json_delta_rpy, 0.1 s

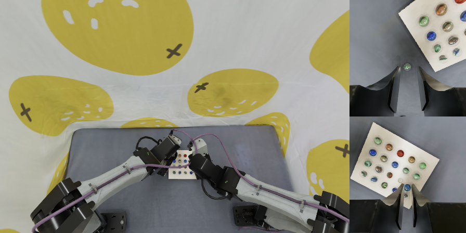R 200 -76 49, 56 29 -78, 42 -91 -4, 13. L 203 71 33, 24 -19 -95, -58 -81 2, 30. Camera 66 26 851, 41 -3 -91, -5 -100 1

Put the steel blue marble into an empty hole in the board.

{"right": {"position": {"x": 0.0, "y": -0.5, "z": -1.3}, "rotation": {"roll": -0.1, "pitch": 0.0, "yaw": 0.0}, "grip": 0.00}}
